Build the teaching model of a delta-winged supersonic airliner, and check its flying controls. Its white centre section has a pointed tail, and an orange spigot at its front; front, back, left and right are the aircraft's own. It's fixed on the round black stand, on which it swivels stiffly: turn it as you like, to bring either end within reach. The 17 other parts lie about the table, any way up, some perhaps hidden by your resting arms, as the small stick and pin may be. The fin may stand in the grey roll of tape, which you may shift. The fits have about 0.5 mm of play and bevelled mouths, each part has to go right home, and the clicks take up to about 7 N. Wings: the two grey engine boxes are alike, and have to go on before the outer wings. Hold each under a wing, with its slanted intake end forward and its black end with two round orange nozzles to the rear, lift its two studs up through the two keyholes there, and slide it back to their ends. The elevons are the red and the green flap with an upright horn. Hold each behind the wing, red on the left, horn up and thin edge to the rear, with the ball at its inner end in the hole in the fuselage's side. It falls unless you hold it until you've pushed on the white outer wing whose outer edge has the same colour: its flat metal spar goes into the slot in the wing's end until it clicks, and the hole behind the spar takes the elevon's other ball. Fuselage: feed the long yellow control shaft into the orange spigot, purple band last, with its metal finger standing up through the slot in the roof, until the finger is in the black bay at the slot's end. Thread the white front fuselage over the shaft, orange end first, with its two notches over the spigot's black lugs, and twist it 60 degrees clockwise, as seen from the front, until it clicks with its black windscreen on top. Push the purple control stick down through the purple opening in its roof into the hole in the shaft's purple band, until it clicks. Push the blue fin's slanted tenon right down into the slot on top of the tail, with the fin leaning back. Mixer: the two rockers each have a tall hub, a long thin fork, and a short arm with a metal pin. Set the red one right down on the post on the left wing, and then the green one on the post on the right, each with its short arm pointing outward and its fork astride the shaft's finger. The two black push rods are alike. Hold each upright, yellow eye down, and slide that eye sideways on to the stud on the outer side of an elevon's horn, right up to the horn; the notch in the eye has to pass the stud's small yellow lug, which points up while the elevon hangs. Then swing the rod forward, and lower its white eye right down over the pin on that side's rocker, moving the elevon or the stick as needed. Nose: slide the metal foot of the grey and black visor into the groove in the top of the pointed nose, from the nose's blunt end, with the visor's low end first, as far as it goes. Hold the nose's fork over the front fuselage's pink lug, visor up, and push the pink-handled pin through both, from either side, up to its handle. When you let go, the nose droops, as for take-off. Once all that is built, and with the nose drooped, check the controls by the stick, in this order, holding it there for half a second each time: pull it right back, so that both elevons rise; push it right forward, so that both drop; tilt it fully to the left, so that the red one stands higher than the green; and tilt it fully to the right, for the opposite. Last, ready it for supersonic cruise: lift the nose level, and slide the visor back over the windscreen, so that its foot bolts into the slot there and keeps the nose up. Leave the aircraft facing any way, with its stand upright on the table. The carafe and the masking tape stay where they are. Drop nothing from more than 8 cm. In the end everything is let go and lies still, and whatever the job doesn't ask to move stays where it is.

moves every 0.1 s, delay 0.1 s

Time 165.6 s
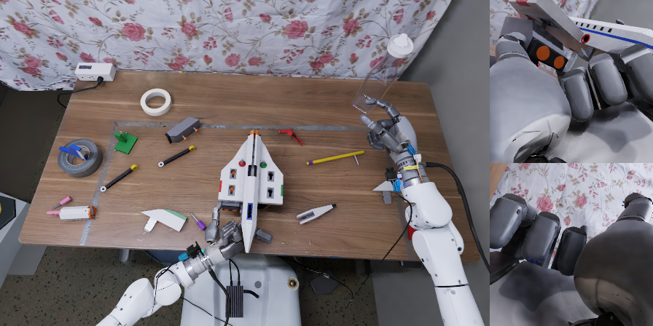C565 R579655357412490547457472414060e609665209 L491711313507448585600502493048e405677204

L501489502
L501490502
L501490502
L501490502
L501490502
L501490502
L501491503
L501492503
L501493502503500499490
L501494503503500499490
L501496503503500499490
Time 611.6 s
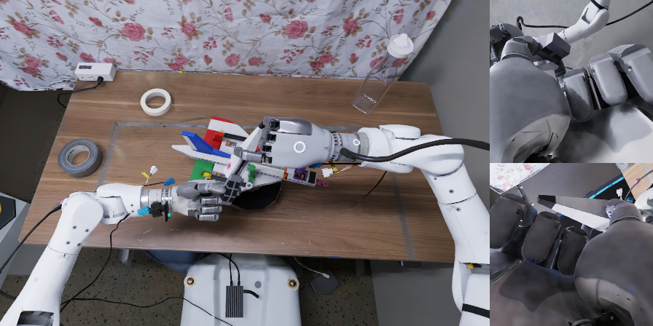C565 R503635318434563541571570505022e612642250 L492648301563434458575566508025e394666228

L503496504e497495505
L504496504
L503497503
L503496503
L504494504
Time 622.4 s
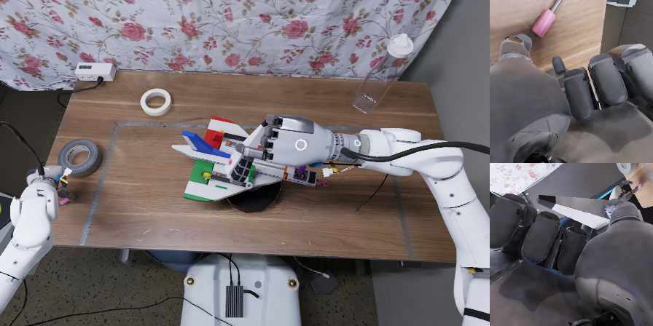C565 R505636322435563543568573495022e614643245 L357724328472594478438500579035e378645215

R530526529485521508490
R536531530482524509490
R545536528480525509490
R549538523479525509490
R554540518479524508490
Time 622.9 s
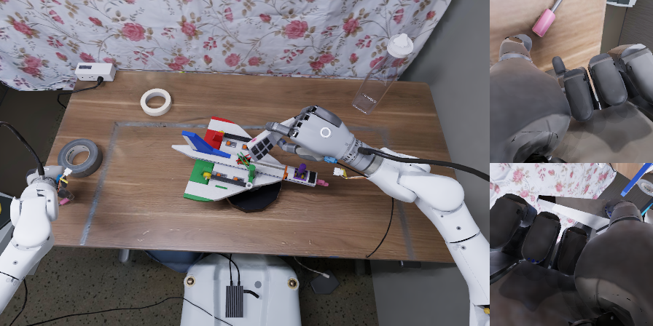C565 R524648337443566549543575449022e618646228 L357724328472594478438500579035e378645215

R556540512479523507490
R559540507480522507490
R560539502481521507490
R559540495480520507490
R558539490481519508490
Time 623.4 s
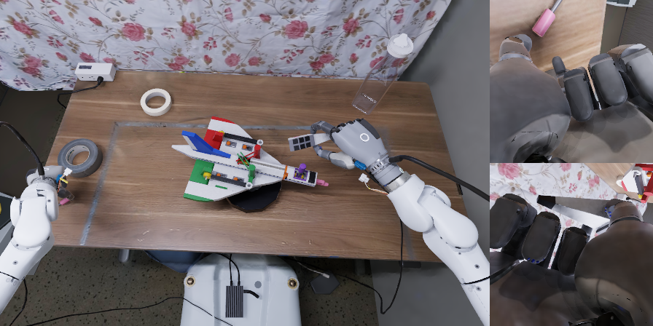C565 R553666341451575544507554416022e620646208 L357724328472594478438500579035e378645215

R555539481481517506490
R553540475480516504490
R548538470481514503490
R544537467481513502490
R536534467483511502490
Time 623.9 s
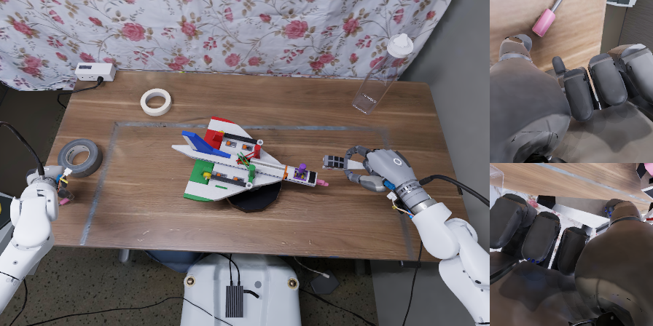C565 R577686329455584529479522405022e618648192 L357724328472594478438500579035e378645215

R530529470485510503490
R514523480489507502490
R501518489493504501490
R490511496
R487509499
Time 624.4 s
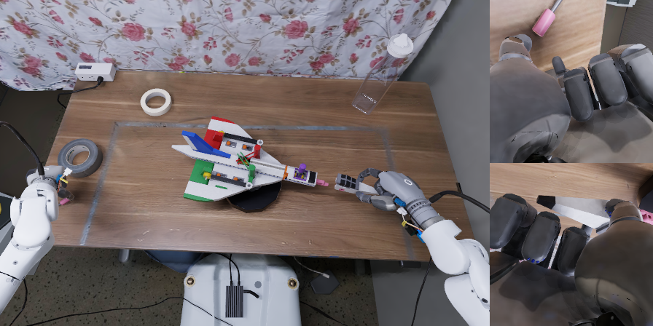C565 R583696320455587520469505405022e616647185 L357724328472594478438500579035e378645215

R491504501
R496500502
hold
hold
hold
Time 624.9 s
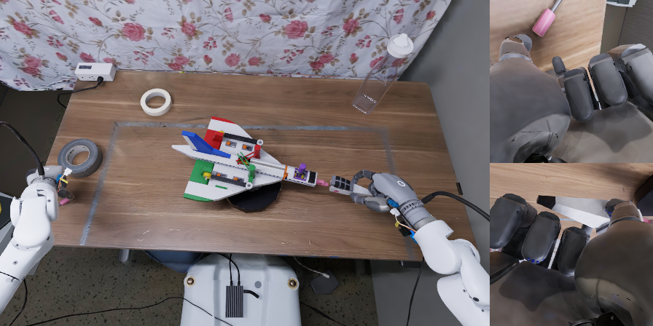C565 R581697321454587519469505405022e616648185 L357724328472594478438500579035e378645215

hold
L499504499500501500500
L498508499500503501500
L496513495499505501500
L495517493499505501500
L493520492499503501500
L492521492
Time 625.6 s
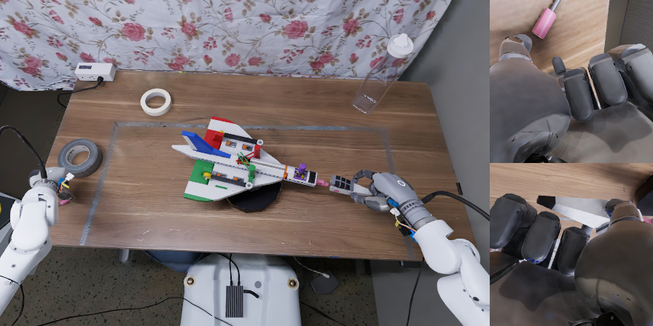C565 R581697321454587519469505405022e616648185 L356728329469593482444498583035e378645214

L494519492
L496514494
L497507498499500500466
L498504498499500500466
L499498499500500500491
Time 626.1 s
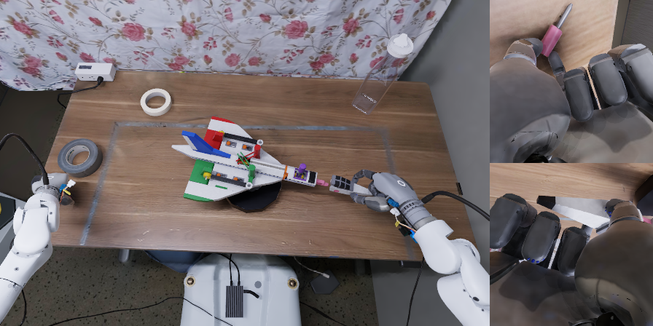C565 R581697321454587519469505405022e616648185 L354734327469593481445499583011e379647214

L499495498500500500492
L499486499500500500492
L499479498
L499476499
L499477498e498495494
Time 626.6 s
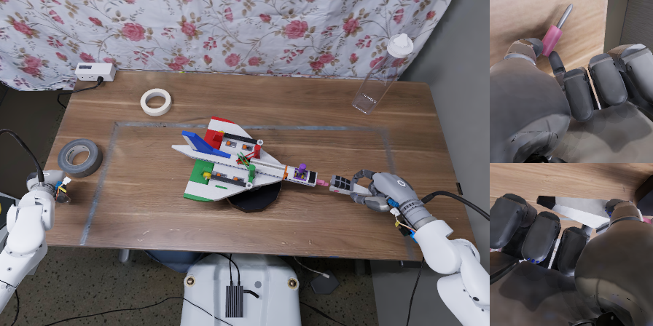C565 R581697321454587519469505405022e616648185 L354726327469593482445498583011e378644213

L499488498e500500495
L500497498
L500502497
L500502497
L500502498
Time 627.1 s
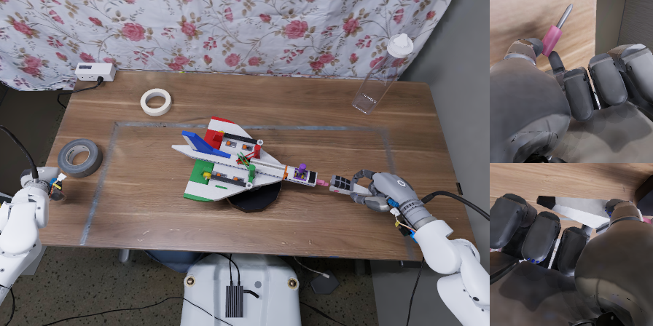C565 R581697321454587519469505405022e616648185 L354723327469593481445498583011e377643211

L500502498
L500502498
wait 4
L509497501498503500492
L518495502496506500492
L533490506495512501492
L542487508494517501492
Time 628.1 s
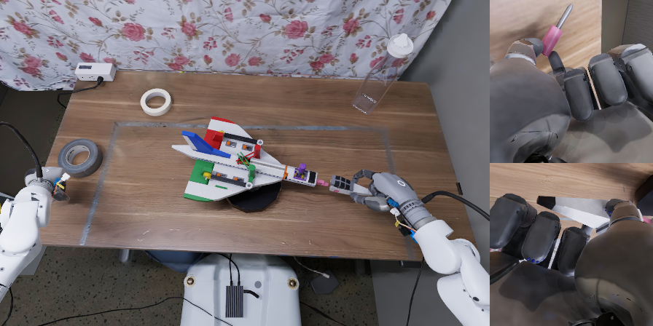C565 R581697321454587519469505405022e616648185 L361722326467592479451503587011e377641213

L555481509493522502492e498493508
L562478509493524502492e499497510
L568474511495526501492
L567472510497527502492
L567473506498527503492e500499511
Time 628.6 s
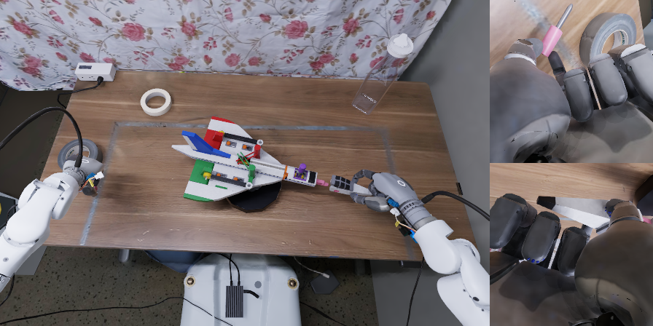C565 R581697321454587519469505405022e616648185 L391713329456588484491513599011e376637217

L567474504499527502492e502507511
L569473504502527500492
L568470504504527500492
L568471500505527500492e503508512
L567472499506527499492e506514513
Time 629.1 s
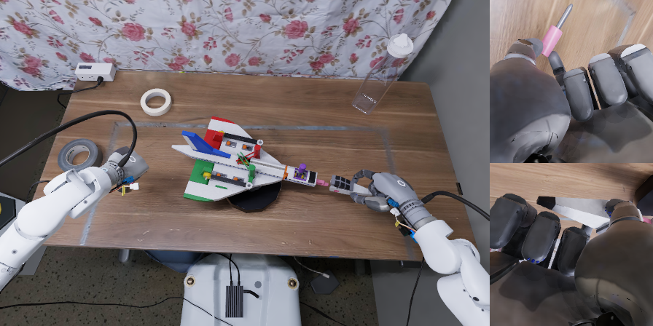C565 R581697321454587519469505405022e616648185 L424701328451587508537512592011e376637223

L568472497507527497492
L567471497508527497492
L566472493508526497492e507511518
L566473492508525496492e509515520
L569475490508525495492
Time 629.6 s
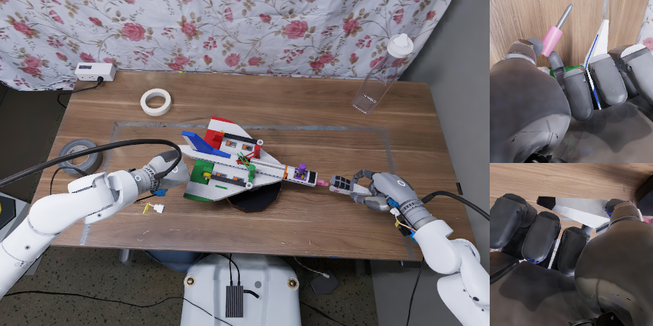C565 R581697321454587519469505405022e616648185 L457690323467587537575500567011e379642231

L568477489508524495492
L570483486506523495492
L570488485504522495492
L571495483502521496492
L571499483501519497492
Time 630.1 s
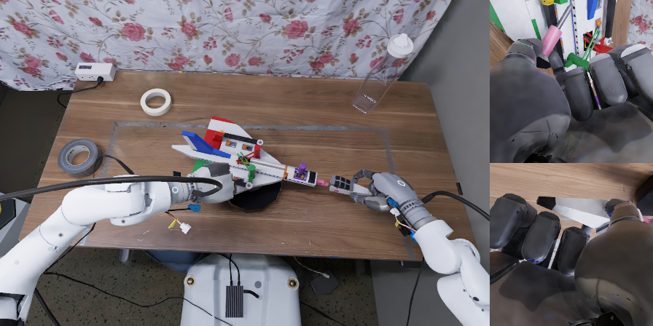C565 R581697321454587519469505405022e616648185 L491684315491585552594489533011e389651245

L570506483500518499492
L569510482499518500492
L568514481498518501492
L568516481498518502492
L566518483498518504492
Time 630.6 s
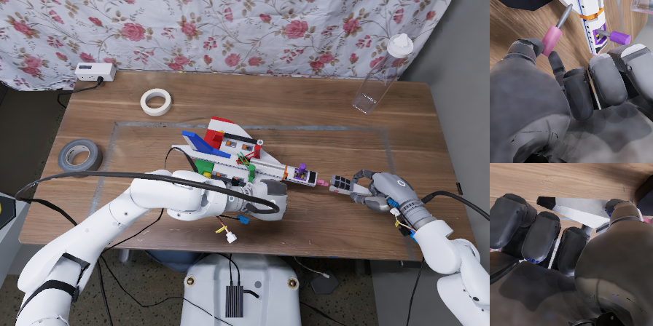C565 R581697321454587519469505405022e616648185 L524690305507586551599490504011e411659262

L565519484498518504492
L558517489499515504492
L551516493499513504492
L537511504500508503492
L524506514500505503492
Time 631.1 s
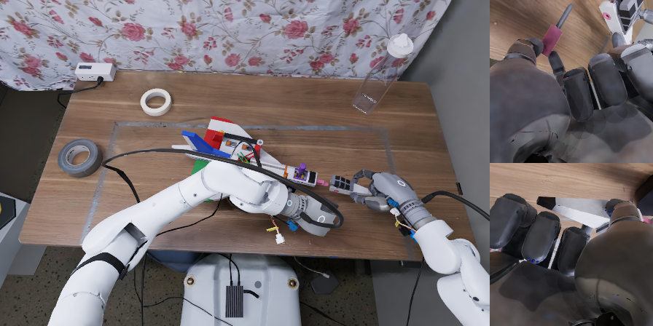C565 R581697321454587519469505405022e616648185 L550699300513588546598496480011e434656275

L512502517e513481515
L506499517e505483512
L501499511
L500499505
hold
